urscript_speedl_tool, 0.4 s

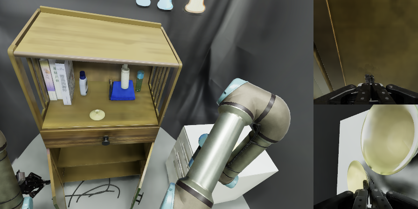R 608 810 564, 77 56 30, -52 83 -20, 4. L -371 1034 373, 69 59 42, 53 -1 -85, 0. Camera 711, 14 68 72, 98 -20 0

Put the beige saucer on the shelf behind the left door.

speedl(in_tool([0.000, -0.019, -0.011, 0.00, 0.00, 0.00]), a=5) # right
rq_move(255) # right
speedl(in_tool([0.000, 0.000, 0.000, 0.00, 0.00, 0.00]), a=5) # left
rq_move(255) # left
